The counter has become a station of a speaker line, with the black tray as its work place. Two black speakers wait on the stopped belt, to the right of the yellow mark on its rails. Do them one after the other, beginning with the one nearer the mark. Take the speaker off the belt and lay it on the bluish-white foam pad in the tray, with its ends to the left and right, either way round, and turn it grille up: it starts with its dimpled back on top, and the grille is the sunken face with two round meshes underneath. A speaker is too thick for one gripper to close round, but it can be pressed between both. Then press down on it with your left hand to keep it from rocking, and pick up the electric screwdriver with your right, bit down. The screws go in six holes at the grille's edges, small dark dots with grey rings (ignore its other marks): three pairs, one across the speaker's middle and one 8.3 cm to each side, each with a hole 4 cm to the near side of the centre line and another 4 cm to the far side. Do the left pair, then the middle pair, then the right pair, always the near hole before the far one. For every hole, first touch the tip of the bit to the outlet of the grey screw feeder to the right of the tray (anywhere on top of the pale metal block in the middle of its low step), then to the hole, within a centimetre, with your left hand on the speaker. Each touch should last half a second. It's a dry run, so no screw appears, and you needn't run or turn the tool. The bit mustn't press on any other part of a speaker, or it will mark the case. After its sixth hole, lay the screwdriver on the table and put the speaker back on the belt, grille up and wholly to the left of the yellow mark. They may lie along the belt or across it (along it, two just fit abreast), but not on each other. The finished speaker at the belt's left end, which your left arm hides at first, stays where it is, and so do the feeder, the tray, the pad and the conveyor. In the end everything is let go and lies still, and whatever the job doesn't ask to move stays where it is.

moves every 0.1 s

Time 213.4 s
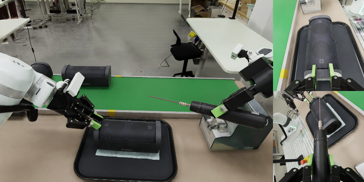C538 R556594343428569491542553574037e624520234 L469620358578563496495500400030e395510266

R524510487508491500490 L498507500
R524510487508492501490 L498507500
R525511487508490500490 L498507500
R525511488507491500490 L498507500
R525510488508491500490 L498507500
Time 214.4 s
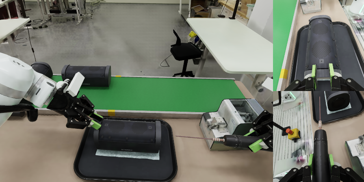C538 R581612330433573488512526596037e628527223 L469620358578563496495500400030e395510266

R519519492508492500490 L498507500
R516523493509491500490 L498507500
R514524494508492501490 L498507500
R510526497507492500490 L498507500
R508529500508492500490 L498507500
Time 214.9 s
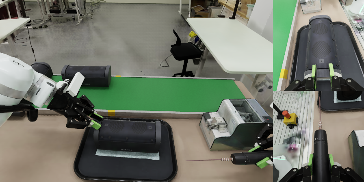C538 R587625326435575489495511599037e629527224 L469620358578563496495500400030e395510266

R505529500507493500490 L498507500
R502529501503497501490 L498507500
R501529502 L498507500
R501531503 L498507500
R500520504 L498507500
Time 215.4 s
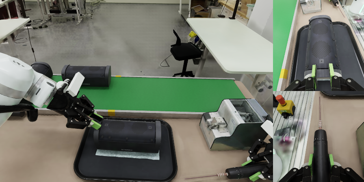C538 R588641325436576488490507599037e632522235 L469620358578563496495500400030e395510266

R500508504 L498507500
R501501503 L498507500
R501502502 L498507500
R501501502500500500523e496496506 L498507500
R501501502500500500523e496496506 L498507500
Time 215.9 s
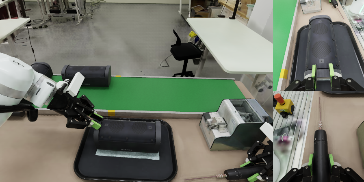C538 R588644325435575489490507599040e632521239 L469620358578563496495500400030e395510266

R501501502500500499523 L498507500
R500500502500501500516 L498507500
R500498502500501500507 L498507500
R500498502 L498507500
L498507500
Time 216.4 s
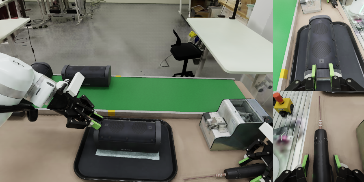C538 R588644326435576489491507599060e631520240 L469620358578563496495500400030e395510266

L498507500
L498507500
L498507500
L498507500
L498507500
L498507500
L498507500
R500485500 L498507500
R500470499 L498507500
R501465499 L498507500
R500469498 L498507500
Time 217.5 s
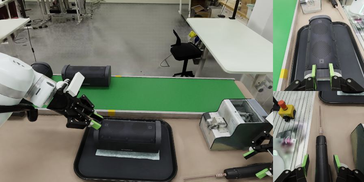C538 R588634326435575490491506599060e630524229 L469620358578563496495500400030e395510266

R496470500501501499500 L498507500
R496470501 L498507500
R486475500503502499460 L498507500
R475481501504502499460 L498507500
R472485502504502498460 L498507500
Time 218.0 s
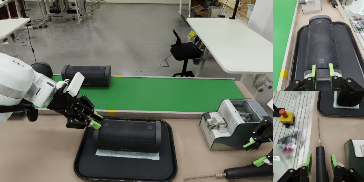C538 R581620327436577495494502600042e629532217 L469620358578563496495500400030e395510266

R471492503503502499460 L498507500
R467497505503502499463 L498507500
R465500506503502499473 L498507500
R467500508504502499483 L498502500501500505500
R468500512504502499493 L497497500502500508500
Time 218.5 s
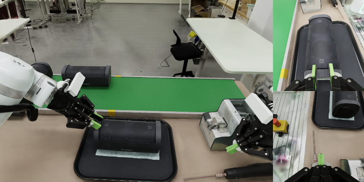C538 R566617329438578502497496600000e631534216 L469620358576565496495500400030e394511265

R471502513503502499500 L496494500502500508500
R472503516503502499500e490479522 L493493499501500506500
R470500520504502500500e499480528 L490497500502500507500
R472503519504502498500 L490497501502500507500
R474505520503502499500 L490500500502500506470
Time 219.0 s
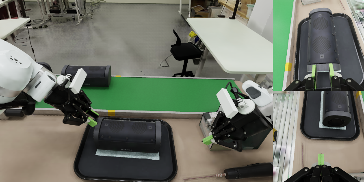C538 R553618337440580508501490600000e626524226 L466617358568573499495503400030e393511259

R473503521503502499500 L488504501502500507470
R474503521503502499500 L489505501501499507474
R472505521503502499500 L491505501501499507483
R473505519504502499500 L490507501502500507493
R474506517504502499500 L491508500502500506500
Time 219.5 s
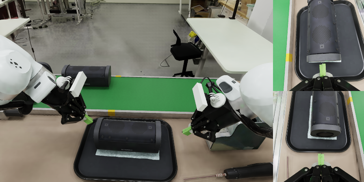C538 R538620348442580516504484599000e623515245 L460620359559581502495506400000e394511256

R484505510 L496504500501500504500
R489504508 L497504500501500503500
R488504507501500500500e487495513 L498506500501500503500
R486506508502501499500e485494516 L498507500501500503500
R488506506 L498505500500500503500
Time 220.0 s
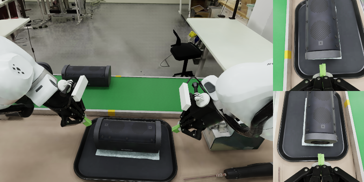C538 R531622351443580519506481598000e617512253 L459622358555584504495508400000e394511256

R492503504 L499504501500500503500
R493502504501500500500 L499504501
R494504505 L499504502500500502500
R493505504501501499500 L498504501
R493504504 L499504501500500502500
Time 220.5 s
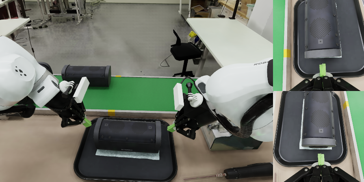C538 R528623353444580520507480598000e614511257 L459624358552585504495508400000e395511256

R495503503 L499503501
R497502502 L499502501
hold
hold
hold
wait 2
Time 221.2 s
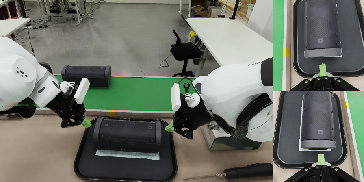C538 R527624353444580520507480598000e612511259 L458624359552586504495508400000e395511257

hold
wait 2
R498511500 L503512500
R495522501 L506523500
R493530501 L508530501501500500500
R492527502 L508527501
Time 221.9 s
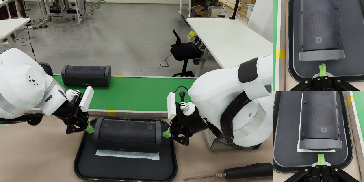C538 R525633353444581520507480598000e608510267 L461633359551586504494508400000e397511263

R493513501 L506514500
R495503502 L505505499
R495497501 L505498500
R496499499 L505498499
R496500499 L504499500
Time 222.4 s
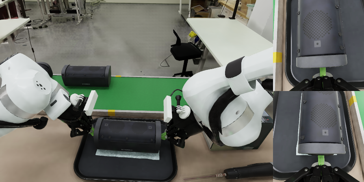C538 R523635354444580520507480598000e604510271 L463636358551586504494508400000e399511266

R496499500 L504500500
R495499500 L504500499
R494499499 L505500498
R493499499 L507500498
R492499498 L508500497
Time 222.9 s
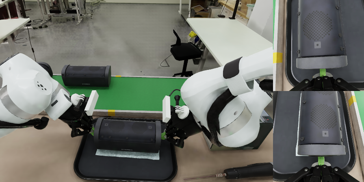C538 R522635354445580521507479598000e603510271 L463636359551586505495508401000e399511266

R490494499 L508495498
R489489499 L508490498
R483473506 L502474504
R477458512 L496459510
R469463518 L489465517
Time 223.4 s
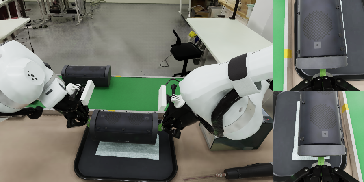C538 R518626358445580522507479597000e604510269 L459626363550586506495509401000e397511262

R467481520 L487482519
R468494522500499501500 L489494520
R468494524 L488494521
R467491523500498502500 L488493521500500498500
R467493522 L487496521
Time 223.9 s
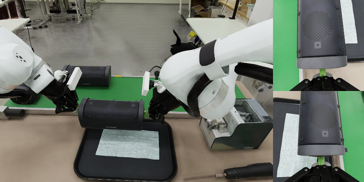C538 R506624371444580521506479597000e595511277 L447624374550586506496509400000e397511267

R467495523 L487497522
R467494523 L487496522
R467493522 L488495521
R467494523499498501500 L488496521499500499500
R467494524 L488496522
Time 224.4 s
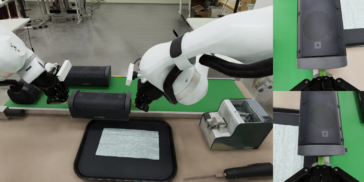C538 R494624383444581520505479598000e583515287 L435624386549587506497509400000e397511277

R468494523 L488496522
R467494523 L488496522
R467494523500498501500 L488496522
R468494523 L488496522500500498500
R468495523 L488497522
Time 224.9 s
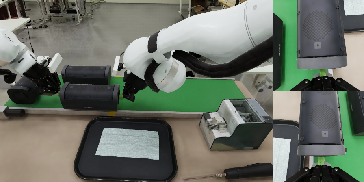C538 R482624396444581520504479598000e573522296 L423624399549587507498509400000e397514287

R468495523 L488496522
R468494522 L488496522
R468496523 L489498523
R468498523 L489500523
R471498520 L491500520500500498500
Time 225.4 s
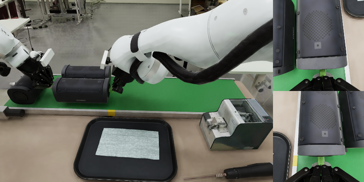C538 R470625409444581520503479598000e565530305 L411626411549587507498509400000e396517298

R477497513 L498499513
R484496508 L504498509
R488498503 L509500504500501497500
R490501500 L510503502500501497500
R492501497 L512503499
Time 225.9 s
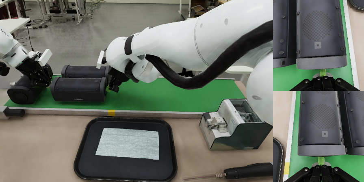C538 R467628412445581519503479598000e561535308 L408628414549587507499508400000e395520303

R491498498 L512500500
R492498498 L511500500
R493499498 L510501500
R498499498 L506501500
R502499497 L502501500
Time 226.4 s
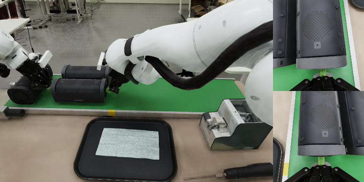C538 R467629412444580519503479598000e561535308 L407629414550586507499509400000e395520303

R506499497 L498500500
R511498497 L493500500
R510483499 L492485501
R506469499 L495471500
R504456498 L498455499
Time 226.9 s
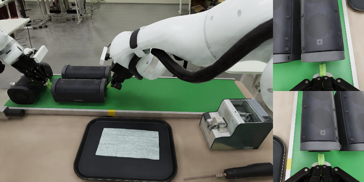C538 R469623412443580520503479598000e564532307 L405625414551586507498509400000e394519302

R506454499 L497452498
R507463496499500499540 L495462496499500500540
R506472492499499499540 L496473493499500500540
R506479491500500499540 L496478492500500500540
R506477491500501500540 L496475492501500500540
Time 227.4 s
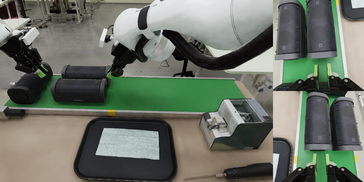C538 R471605410443580519503479598021e569526301 L403606412551586506498508400021e393516295

R507475490499500500540 L496474491500500500540
R508476491499500499540 L496476491500500500540
R508477492499500499540 L496476492500500500540
R506477491500501499538 L496475492500500500540
R505487494500500499529 L498485495500500500531
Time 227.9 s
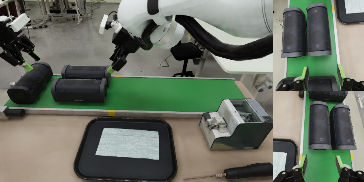C538 R473592406442580519503479598073e574521296 L400593408551586507499508400070e392514288

R504496497500500499520 L500495498500500500522
R502503500499500499510 L501502500500500500513
L501500501501500500505
R501498500
R502499500
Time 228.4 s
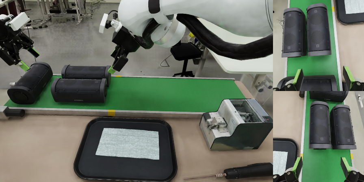C538 R473592405443580518502479598088e575521296 L400592408551586507499508400087e392514288

hold
hold
hold
hold
hold
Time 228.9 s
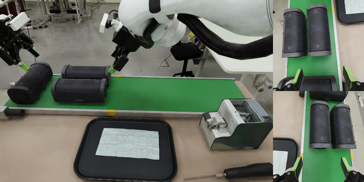C538 R474591405443580518502479598088e575521296 L401592408551586507499509400087e392514288

hold
hold
hold
hold
hold
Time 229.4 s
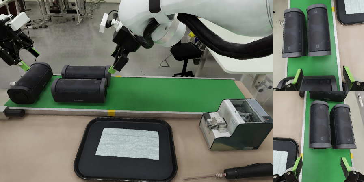C538 R474591405443580518502479598088e575521296 L401592408551586507499509400087e392514288

hold
hold
hold
hold
hold
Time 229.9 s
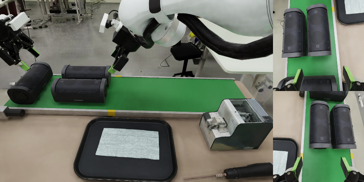C538 R474591405443580518502479598088e575521296 L401592408551586507499509400087e392514288

done
